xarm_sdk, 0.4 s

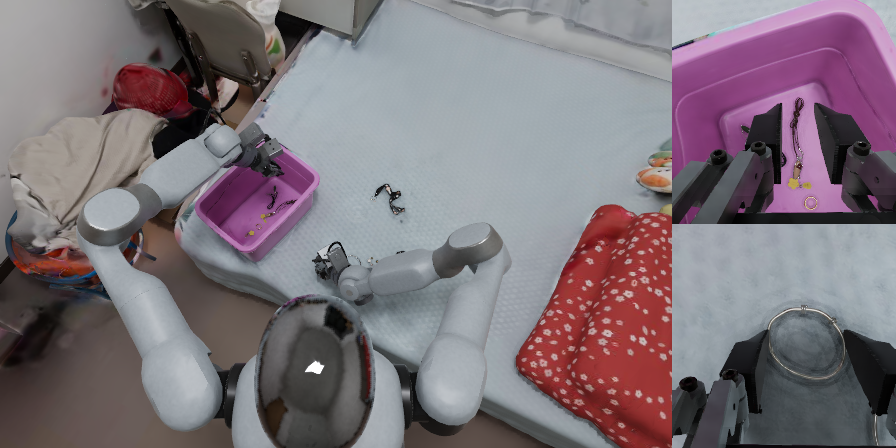R 441 6 18, 49 31 -82, 55 -84 0, 50. L 665 146 236, 28 -41 -86, -84 -54 -2, 24. Camera -29 -13 1337, 42 -2 -91, 1 -100 2
right.set_servo_cartesian([440.8, 6.3, 17.6, 179.7, -35.3, 33.2])
right.set_gripper_position(432)
left.set_servo_cartesian([665.2, 146.0, 236.4, -178.6, -30.2, -58.3])
left.set_gripper_position(203)

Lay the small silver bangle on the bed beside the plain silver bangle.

right.set_servo_cartesian([435.3, 3.9, 12.6, 179.9, -35.3, 33.1])
right.set_gripper_position(75)
left.set_servo_cartesian([665.1, 146.2, 236.2, -178.6, -30.1, -58.3])
left.set_gripper_position(205)
